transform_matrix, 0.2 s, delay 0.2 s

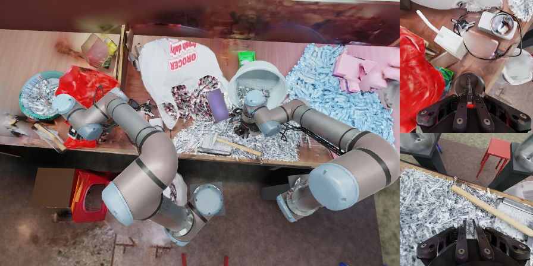R 305 25 21, -26 0 -97, -15 99 4, 18. L 384 748 103, -1 0 -100, -93 -36 1, 11. Camera 10 283 1208, 27 -2 -96, -9 -100 0
right matrix: -0.954 -0.155 -0.256 0.305 -0.159 0.987 -0.002 0.025 0.253 0.039 -0.967 0.021; gripper: 0.018
left matrix: 0.361 -0.933 -0.005 0.384 -0.933 -0.361 -0.001 0.748 -0.001 0.005 -1.000 0.103; gripper: 0.011

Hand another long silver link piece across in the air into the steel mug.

right matrix: -0.953 -0.156 -0.260 0.303 -0.161 0.987 -0.001 0.023 0.257 0.041 -0.966 0.032; gripper: 0.017
left matrix: 0.361 -0.933 -0.006 0.384 -0.933 -0.361 -0.002 0.748 0.000 0.006 -1.000 0.105; gripper: 0.000
